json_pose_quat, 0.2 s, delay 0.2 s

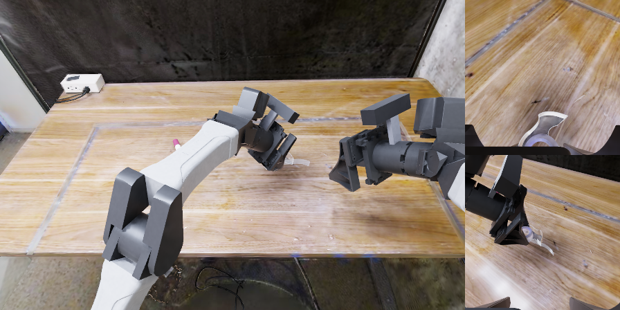R 401 -224 177, 68 47 -56, 53 -84 -6, 74. L 522 -87 78, 41 -61 -68, -82 -57 2, 51. Camera 25 4 635, 68 2 -73, 0 -100 -3
{"right": {"position": [0.401, -0.224, 0.177], "rotation": [0.153, -0.853, -0.233, -0.441], "gripper": 0.074}, "left": {"position": [0.522, -0.087, 0.078], "rotation": [0.194, 0.812, -0.422, 0.353], "gripper": 0.051}}

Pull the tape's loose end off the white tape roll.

{"right": {"position": [0.434, -0.212, 0.148], "rotation": [0.233, -0.788, -0.356, -0.445]}, "left": {"position": [0.500, -0.078, 0.094], "rotation": [0.210, 0.787, -0.458, 0.355], "gripper": 0.008}}
